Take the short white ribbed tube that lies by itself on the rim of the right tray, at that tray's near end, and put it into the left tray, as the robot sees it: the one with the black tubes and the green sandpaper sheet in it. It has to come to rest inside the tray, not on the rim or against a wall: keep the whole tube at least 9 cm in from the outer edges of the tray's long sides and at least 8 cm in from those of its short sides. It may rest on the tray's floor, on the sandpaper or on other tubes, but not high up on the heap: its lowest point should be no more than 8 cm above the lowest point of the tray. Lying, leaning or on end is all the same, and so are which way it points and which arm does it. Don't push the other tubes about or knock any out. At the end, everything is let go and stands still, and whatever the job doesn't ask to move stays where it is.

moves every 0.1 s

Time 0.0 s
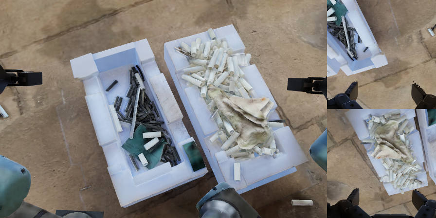C569 R589650325500589546400498504088 L418648329500587550400498503088

R496508494498500500460
R492517488497500500460
R485532477494500500460
R481539471492500500467
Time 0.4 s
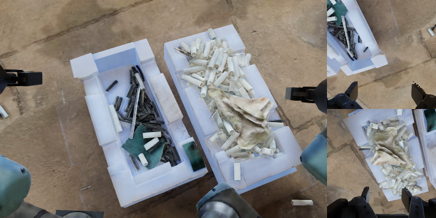C569 R586657320500591542400498504052 L418648329500587550400498503088

R477547465490500500482
R475550464489500501492
R474552462489500501500
R474552462489500501500
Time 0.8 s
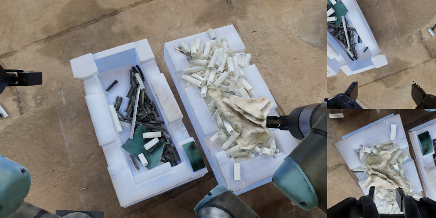C569 R577675307500596529400498504039 L418648329500587550400498503088

R476553464490500500500
R478555466490500500500
R480559470490500500500
R482561473489500500500
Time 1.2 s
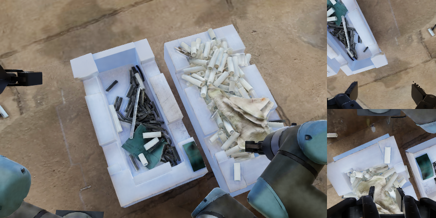C569 R570695294500599517400499504039 L418648329500587550400498503088

R486564479489500500500
R489564482489500500500
R493559488491500501500
R495553492492500501500
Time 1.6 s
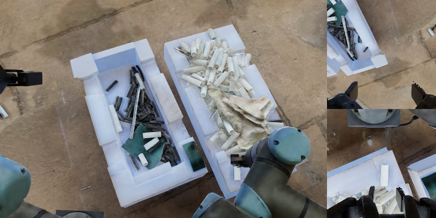C569 R566717288500600504400499505039 L418648329500587550400498503088

R498539497495500500500
R499531498496500500500
R500515499
R500507499
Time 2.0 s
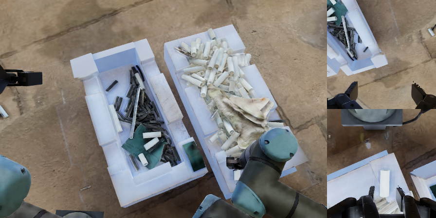C569 R566727288500600500400500505039 L418648329500587550400498503088

R500500500
hold
R499511496
R499522493500501500500
R499530493
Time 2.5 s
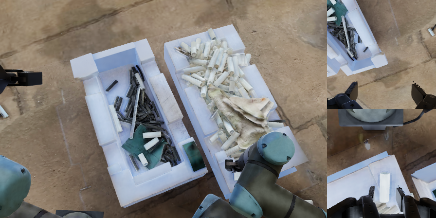C569 R566732286500600500400500505039 L418648329500587550400498503088

R500529497
R500523499
R500518499
R500510500
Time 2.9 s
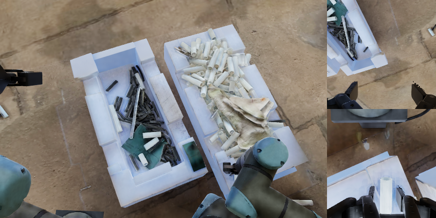C569 R566740286500600500400500506039 L418648329500587550400498503088

R500507500
R500503500
hold
hold
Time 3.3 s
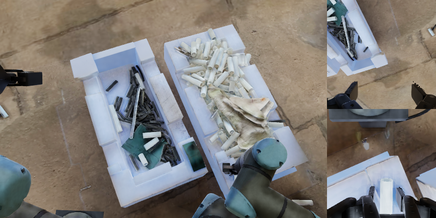C569 R566741286500600500400500506039 L418648329500587550400498503088

hold
hold
R500500500500500500461
R500500500500500500461
R500500500500500500461
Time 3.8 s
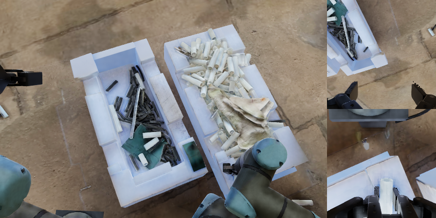C569 R566741286500600500400500506022 L418648329500587550400498503088

R500500500500500500476
R500500500500500500481
R500500500500500500481
R500491500500500500481
R500483500
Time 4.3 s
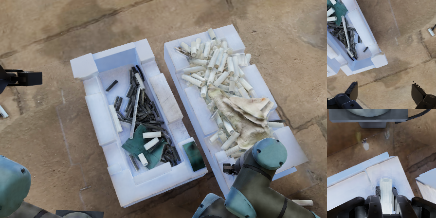C569 R566740285499600500400499506020 L418648329500587550400498503088

R498466503500499500490
R496457504500497500490
R483447516501484500490
R472445526501472500490
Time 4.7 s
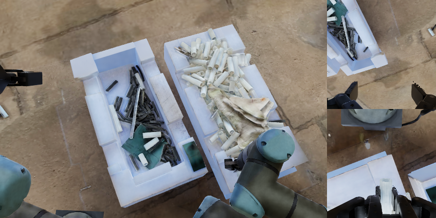C569 R562724289499600500400499495020 L418648329500587550400498503088

R455460540500463500490
R448477546500464500490
R441494550500464500490
R442496551501464500490
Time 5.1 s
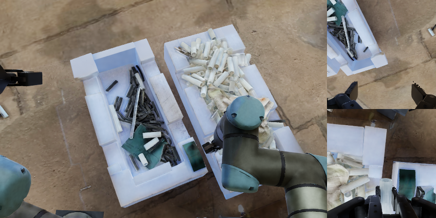C569 R543716304499600500413499451020 L418648329500587550400498503088

R441499551500464500490
R442500552500464500490
R441500552500464500490
R441500551500464500490
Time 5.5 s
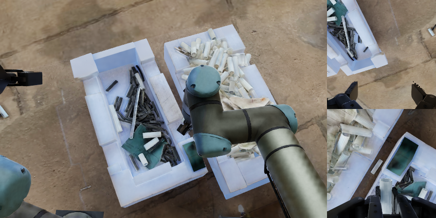C569 R522716322500600500443499418020 L418648329500587550400498503088

R441499551500464500490
R442499551500464500490
R441499552501464500490
R441500551500464500490
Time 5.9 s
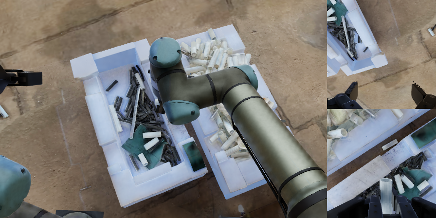C569 R500716340500600500485500401020 L418648329500587550400498503088

R441501550500464500490
R442502550500464500490
R442508550500464500490
R442514550500464500490
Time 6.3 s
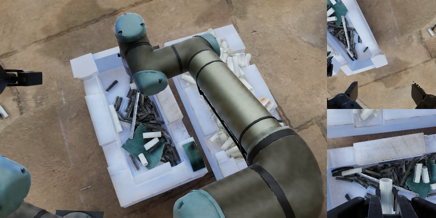C569 R479717358500600500529500404020 L418648329500587550400498503088

R446529546500464500490
R450538542500464500490
R459554534500476500490
R465560529500488500490
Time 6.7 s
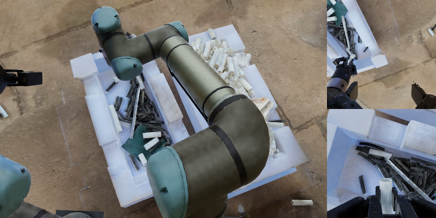C569 R462732372500600500562500422020 L418648329500587550400498503088

R477565519
R483562514
R491552506
R494544504
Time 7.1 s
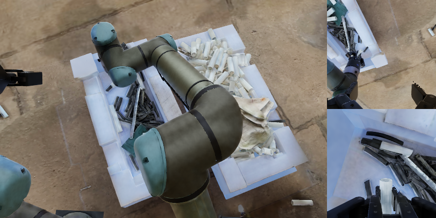C569 R457753377500600500563500423020 L418648329500587550400498503088

R497530502
R497524501
R498512500
R498506499
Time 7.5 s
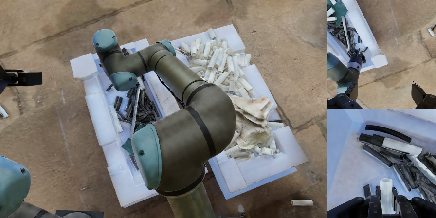C569 R456761378500600500563500423020 L418648329500587550400498503088

hold
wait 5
R501506499
R502512498
R502515497
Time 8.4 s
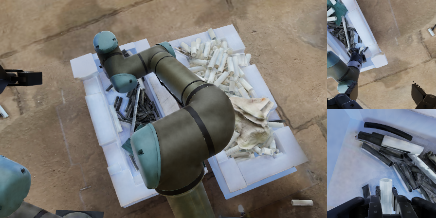C569 R456763377500600500563500423020 L418648329500587550400498503088

R502514498
R501510500
R501508500
R501505500
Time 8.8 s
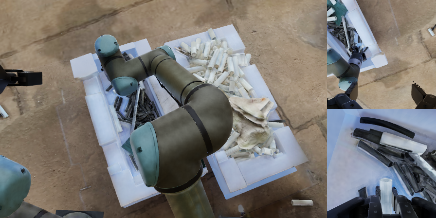C569 R456767376500600500563500423020 L418648329500587550400498503088

R501503501
R501502500
hold
hold
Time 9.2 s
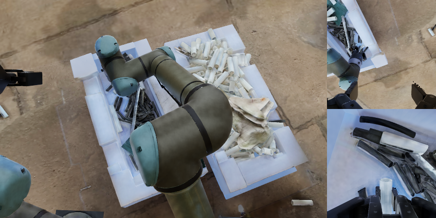C569 R456768376500600500563500423020 L418648329500587550400498503088

hold
R501500501500500500514
R500500501500500500511
R500500500500500500511
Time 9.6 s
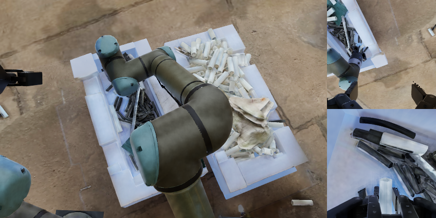C569 R456768377500600500563500423028 L418648329500587550400498503088

R500500500500500500506
R500490500
R500480500
R500454500
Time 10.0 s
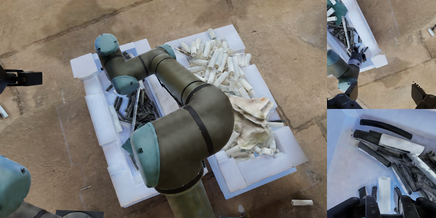C569 R456764376500600499563499423031 L418648329500587550400498503088

R499435501
R499422501
R499423501
R499439501
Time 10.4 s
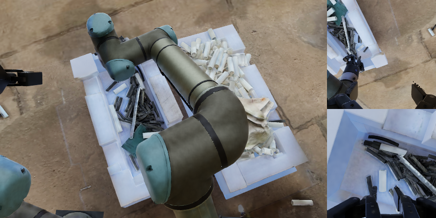C569 R456739376500600499563499423031 L418648329500587550400498503088

R499454501
R499477501
R499488501
R500498500
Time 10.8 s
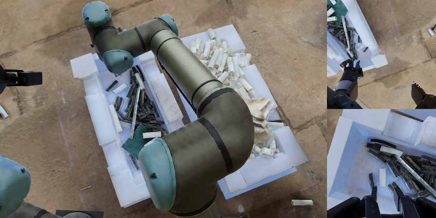C569 R456730377500600499563499423031 L418648329500587550400498503088

hold
hold
hold
hold
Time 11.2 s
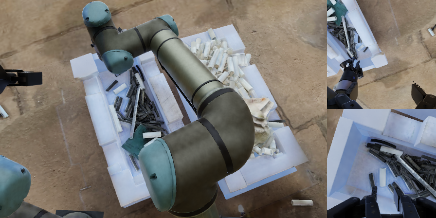C569 R456730377500600500563500423031 L418648329500587550400498503088

hold
hold
hold
hold
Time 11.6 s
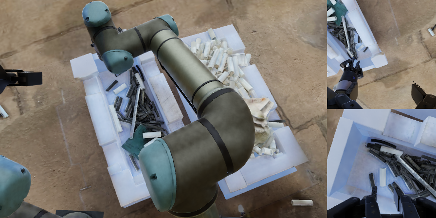C569 R456730377500600500563500423031 L418648329500587550400498503088

hold
hold
hold
hold
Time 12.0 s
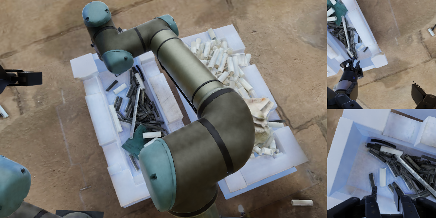C569 R456730377500600500563500423031 L418648329500587550400498503088

done
